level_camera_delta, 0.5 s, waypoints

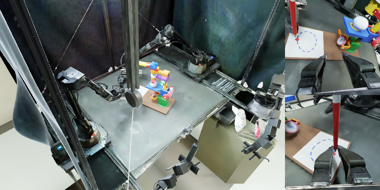R -83 964 1068, -1 28 -96, -100 -2 1, 7. L -44 916 924, 65 47 60, 76 -42 -50, 38. Camera 1017, 0 71 71, 100 0 0

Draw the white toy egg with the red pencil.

R503504499499501498493 L500500500500500500499
